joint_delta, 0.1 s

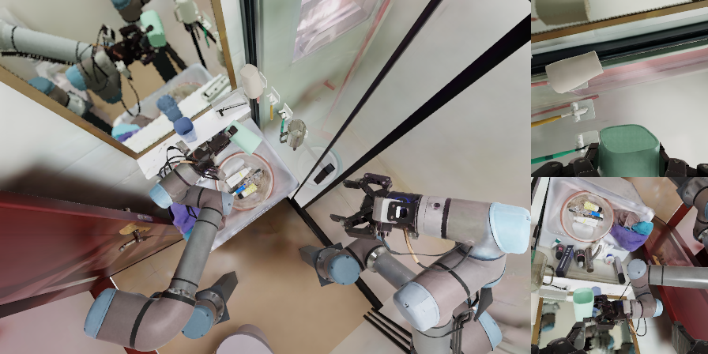R joints -75 -55 -78 -92 120 -11, 252 -236 835, 46 64 -61, -70 69 20, 87. L joints 59 -77 101 -206 -123 103, 567 -55 656, 43 -90 2, -21 -8 97, 59. Camera 228 -50 1459, 20 -7 -98, -31 -95 0

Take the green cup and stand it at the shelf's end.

R668509338761464564501 L491467591416581171460
